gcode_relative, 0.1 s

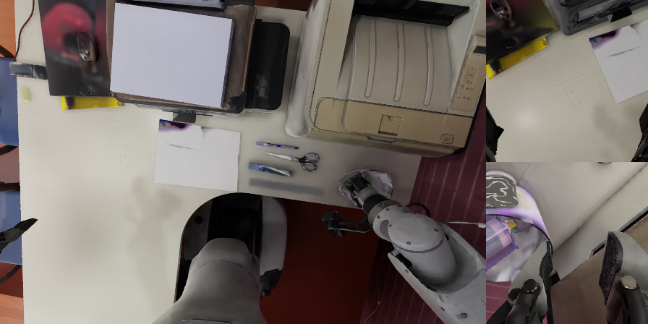R 319 -323 151, 21 9 -97, 74 63 22, 42. L 259 446 359, 76 -33 -55, -40 -92 -1, 121. Camera 438 -35 747, -14 3 -99, 8 -100 -5

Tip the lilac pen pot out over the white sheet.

T1 G91 G1 X-2.3 Y-12.5 Z5.3 A-2.5 B-2.0 C4.8 S42.7
